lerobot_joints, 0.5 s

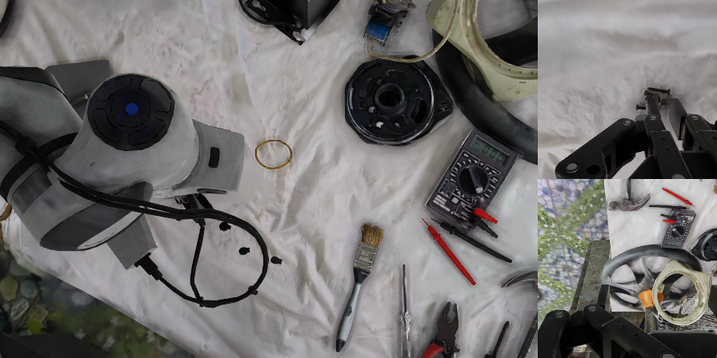R joints -2 -62 -8 -161 -4 126 -8, 345 -333 386, 44 0 -90, -1 100 0, 88. L joints -24 9 1 -159 3 168 -1, 346 133 21, 0 0 -100, 43 90 0, 17. Camera 250 -46 886, 18 9 -98, 46 -89 0
{"right_j1.pos": -2.5, "right_j2.pos": -62.1, "right_j3.pos": -8.1, "right_j4.pos": -161.2, "right_j5.pos": -4.0, "right_j6.pos": 125.6, "right_j7.pos": -7.5, "right_grip.pos": 100, "left_j1.pos": -23.9, "left_j2.pos": 8.6, "left_j3.pos": 0.8, "left_j4.pos": -159.4, "left_j5.pos": 2.6, "left_j6.pos": 168.2, "left_j7.pos": -1.3, "left_grip.pos": 19}

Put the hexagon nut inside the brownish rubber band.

{"right_j1.pos": -2.5, "right_j2.pos": -62.1, "right_j3.pos": -8.1, "right_j4.pos": -161.2, "right_j5.pos": -4.0, "right_j6.pos": 125.6, "right_j7.pos": -7.5, "right_grip.pos": 100, "left_j1.pos": -23.4, "left_j2.pos": 8.3, "left_j3.pos": 0.3, "left_j4.pos": -159.3, "left_j5.pos": 1.7, "left_j6.pos": 167.5, "left_j7.pos": -0.5, "left_grip.pos": 0}
